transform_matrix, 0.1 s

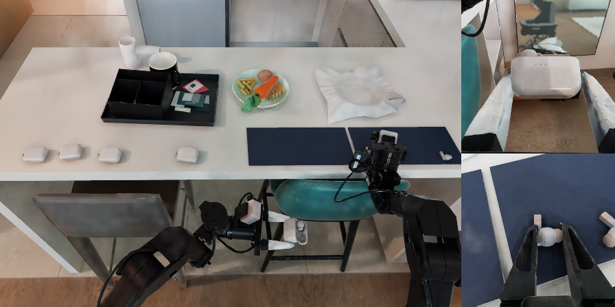R 599 -391 14, 89 -21 -41, -23 -97 -1, 23. L 338 -132 30, -6 -100 7, -100 6 2, 60. Camera 1 2 749, 62 1 -79, 4 -100 1
right matrix: 0.401 -0.233 0.886 0.599 -0.102 -0.972 -0.210 -0.391 0.911 -0.006 -0.413 0.014; gripper: 0.023
left matrix: 0.026 -0.998 -0.062 0.338 0.065 0.064 -0.996 -0.132 0.998 0.022 0.067 0.030; gripper: 0.060

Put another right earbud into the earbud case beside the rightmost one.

right matrix: 0.445 -0.136 0.885 0.596 -0.041 -0.990 -0.132 -0.390 0.895 0.023 -0.446 0.039; gripper: 0.000
left matrix: 0.027 -0.998 -0.062 0.338 0.065 0.063 -0.996 -0.132 0.998 0.022 0.067 0.030; gripper: 0.019
